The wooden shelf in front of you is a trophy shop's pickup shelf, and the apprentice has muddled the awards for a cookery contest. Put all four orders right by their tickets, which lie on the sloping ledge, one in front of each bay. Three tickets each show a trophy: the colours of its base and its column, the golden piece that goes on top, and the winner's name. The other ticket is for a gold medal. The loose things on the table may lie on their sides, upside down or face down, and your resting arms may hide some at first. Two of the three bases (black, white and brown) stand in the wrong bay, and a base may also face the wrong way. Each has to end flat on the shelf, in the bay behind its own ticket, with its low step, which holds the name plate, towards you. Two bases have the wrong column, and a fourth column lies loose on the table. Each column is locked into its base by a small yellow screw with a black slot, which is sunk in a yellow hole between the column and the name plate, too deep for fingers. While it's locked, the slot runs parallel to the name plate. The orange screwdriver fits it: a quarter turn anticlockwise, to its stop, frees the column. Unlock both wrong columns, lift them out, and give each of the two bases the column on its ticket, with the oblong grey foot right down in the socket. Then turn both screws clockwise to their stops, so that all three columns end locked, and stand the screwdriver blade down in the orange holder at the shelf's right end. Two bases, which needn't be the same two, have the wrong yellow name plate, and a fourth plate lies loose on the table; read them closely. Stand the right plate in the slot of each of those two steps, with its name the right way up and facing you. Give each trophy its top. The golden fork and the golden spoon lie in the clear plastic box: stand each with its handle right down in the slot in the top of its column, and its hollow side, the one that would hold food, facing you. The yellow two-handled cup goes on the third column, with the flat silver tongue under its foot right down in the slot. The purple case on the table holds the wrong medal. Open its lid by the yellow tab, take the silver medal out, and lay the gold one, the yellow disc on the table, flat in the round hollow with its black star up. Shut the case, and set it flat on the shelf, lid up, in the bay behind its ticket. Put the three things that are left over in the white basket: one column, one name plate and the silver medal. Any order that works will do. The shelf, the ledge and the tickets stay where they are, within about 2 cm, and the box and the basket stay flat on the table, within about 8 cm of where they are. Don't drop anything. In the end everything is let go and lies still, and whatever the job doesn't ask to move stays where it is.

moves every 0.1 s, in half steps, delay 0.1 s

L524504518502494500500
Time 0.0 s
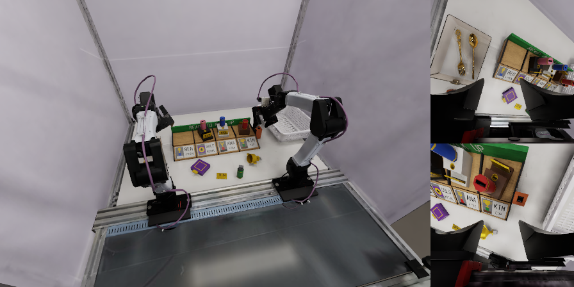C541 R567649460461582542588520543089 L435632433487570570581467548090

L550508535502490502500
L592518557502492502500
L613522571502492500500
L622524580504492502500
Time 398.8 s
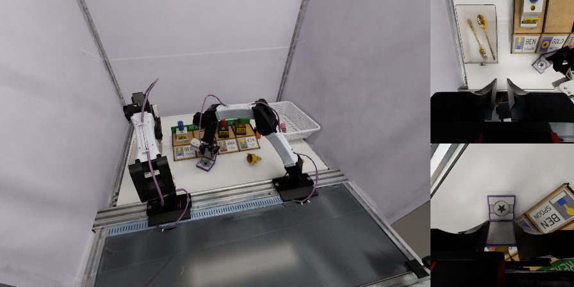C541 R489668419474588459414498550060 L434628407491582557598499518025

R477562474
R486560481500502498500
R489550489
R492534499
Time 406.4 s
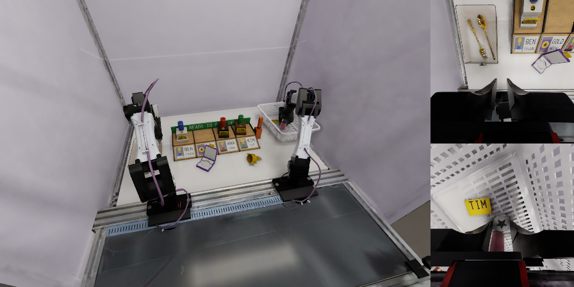C541 R624680508509588546598500482043 L434628407491582557598499518025

R505480506
R505480506
R505480506504502500518
R505480506504502500518
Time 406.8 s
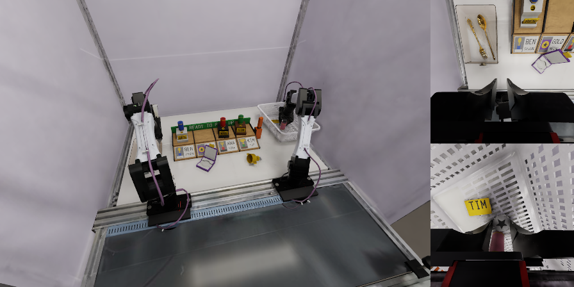C541 R624680508509588546598500481043 L434628407491582557598499518025

R505480506504500500517
R505480510506500497500
R505480512506500497500
R505480512508500497500
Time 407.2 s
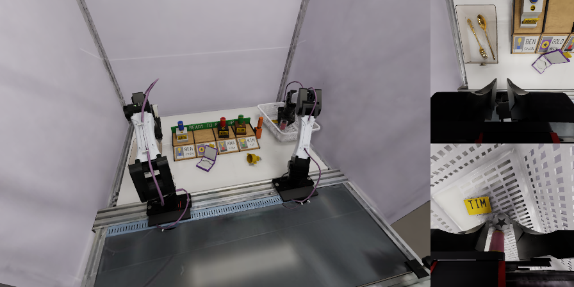C541 R624680507509589545598500480060 L434628407491582557598499518025

R503482512508500497500
R503482514508498497500
R501482514508498499500
R497460508504498500500
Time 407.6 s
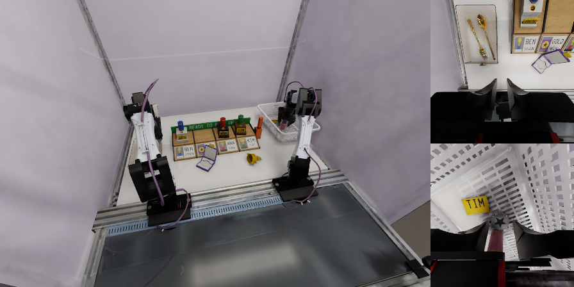C541 R625680507509589544598500480060 L434628407491582557598499518025

R496438498500498500500
R495410494
R495394490498498500500
R495380486
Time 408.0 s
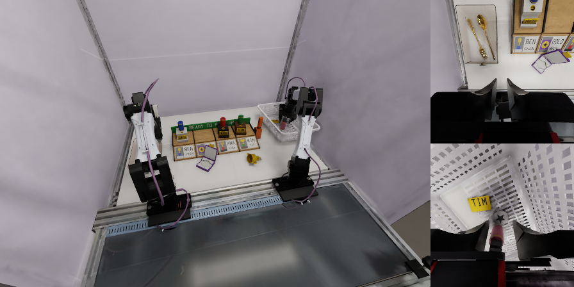C541 R625672507510589545598500480060 L434628407491582557598499518025

R492372483494500503500
R492386463491506507500
R492400440487512509500
R493446388475522516500
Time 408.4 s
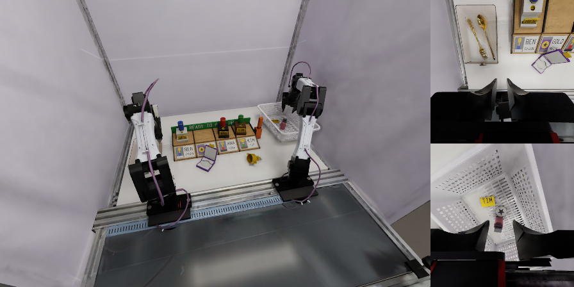C541 R625652508510588547598500479060 L434628407491582557598499518025

R496482352466530521500
R497508323458534526500
R493526310453538529500
R490534312453538531500
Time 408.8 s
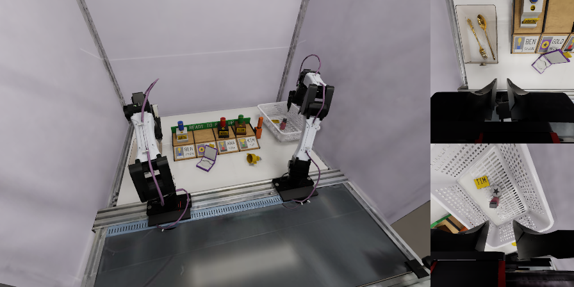C541 R627644488510593535594503465060 L434628407491582557598499518025

R484536313453536531500
R482532313455536531500
R480526315455536531500
R482524315455536531500
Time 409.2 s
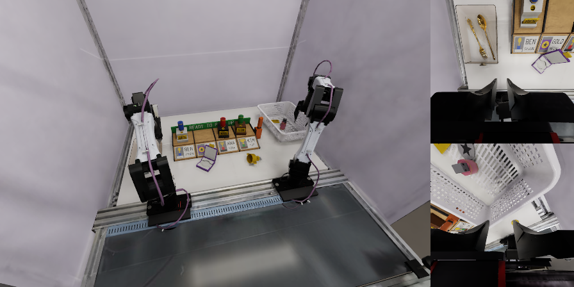C541 R629647460505599515584504446060 L434628407491582557598499518025

R482524315455536531500
R486538337461532528500
R490548358468530525500
R489576407478520520500
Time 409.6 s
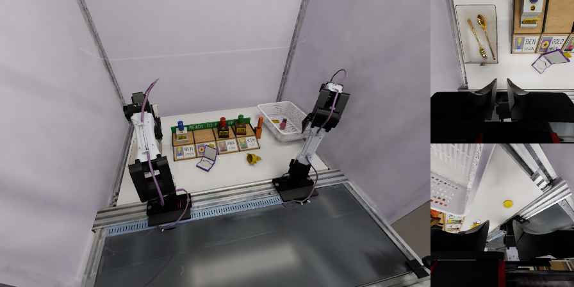C541 R630649432495600497569501428060 L434628407491582557598499518025

R488600443486512517500
R485610473491502513500
R487608489495498511500
R487590495495496511500
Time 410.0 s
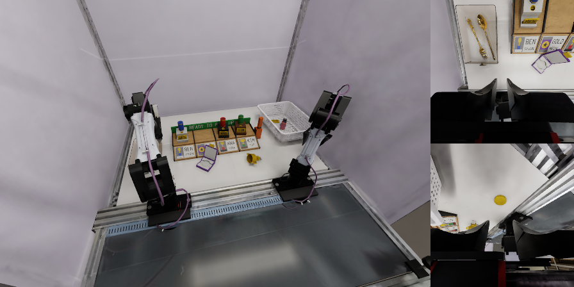C541 R629660424490599491564499423060 L434628407491582557598499518025

R485578493493496513500
R485556493493496513500
R485540491493496513500
R485528491493496513500
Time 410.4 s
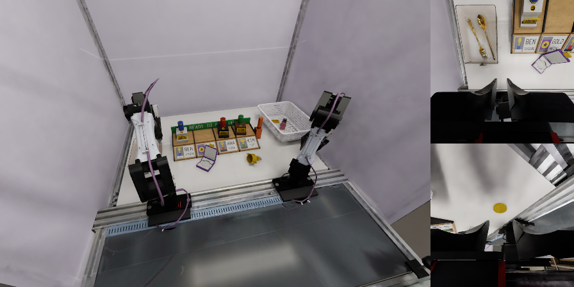C541 R629668424490599491564499423060 L434628407491582557598499518025

R483524490491496513500
R481524488491498513500
R481524486491498513500
R481520488491498513500
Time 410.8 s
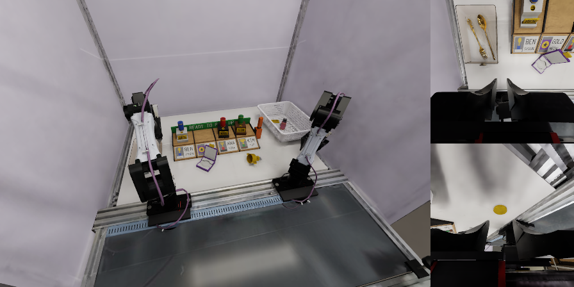C541 R629670424489599490565499424060 L434628407491582557598499518025

R485512491495498509500
R492504497
hold
hold
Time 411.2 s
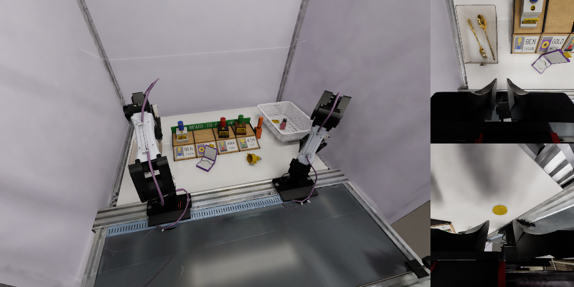C541 R628672423486598487565500424060 L434628407491582557598499518025

hold
hold
R496520504504500498500
R491542507506500497500
R488554503
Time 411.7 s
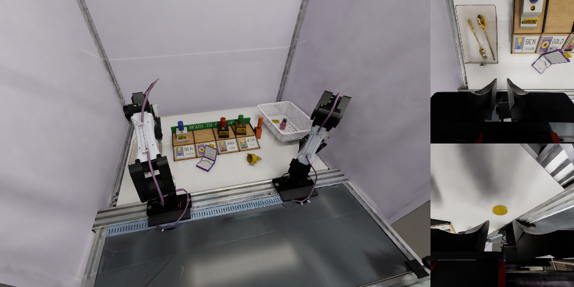C541 R627673422486598487565500424060 L434628407491582557598499518025

R490556505504500498500
R493546507502500498500
R494542505500500500500
R497528506
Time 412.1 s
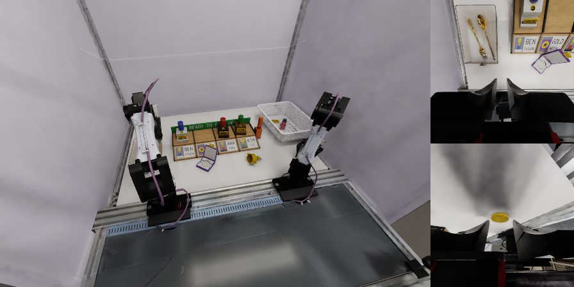C541 R625680421485598488566500425060 L434628407491582557598499518025

R499516506
R499508508
R499504506
R498504504
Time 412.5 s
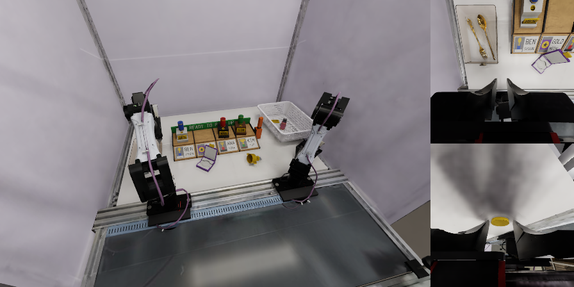C541 R625682421485598488566501425060 L434628407491582557598499518025

R496504504
R496504504
R496502504
R498502502
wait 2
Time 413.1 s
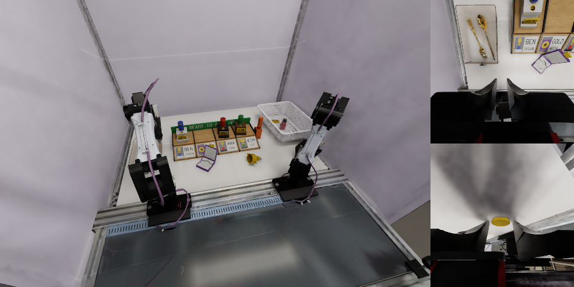C541 R624683421485598487566500425060 L434628407491582557598499518025

R500502502500502500460
R500502502500502500460
R500502502500500500460
R500502502502500500460
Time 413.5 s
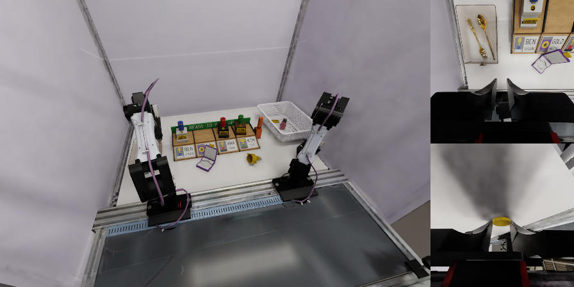C541 R624683421485598487565500424043 L434628407491582557598499518025

R500502502502500500460
R500502502502500500460
hold
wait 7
R496478498500500502490 L535500505492498479536
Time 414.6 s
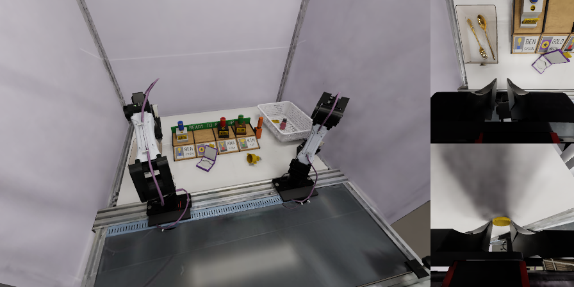C541 R624683421485598487565500424043 L434628407491582557598499518025

R491452495498498504490 L571502511484496455536
R496434500508492503490 L609498526473496430526
R503420508518484498490 L638496533467498411500
R495408515540472496490 L652494537462498397500
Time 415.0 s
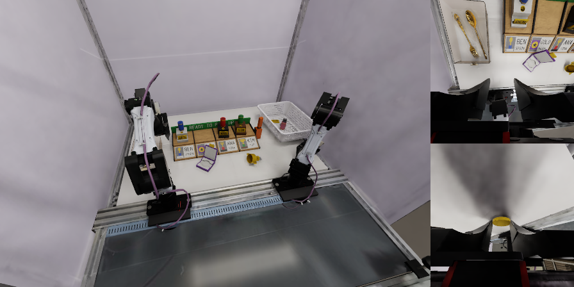C541 R623680421483598488565502424043 L441627411504585552597484519060

R481406514554460499490 L661490539459498391500
R441412510567448510490 L664478538461498389500
R404424501572440519490 L665470542461500387500
R375438494573434529490 L657470541461500393500
